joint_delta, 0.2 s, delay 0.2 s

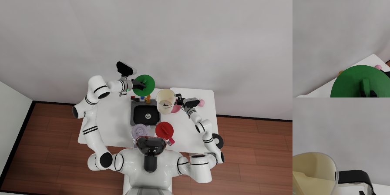R joints 14 95 89 121 -145 66 19, 468 -211 289, 79 25 -56, 26 -96 -7, 11. L joints -84 -59 -96 -82 94 -103 -29, 420 62 568, 50 -46 -73, -58 -80 11, 12. Camera -23 16 1345, 42 2 -91, 5 -100 0

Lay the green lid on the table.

R500500500500500500500489 L626518453450482499534488
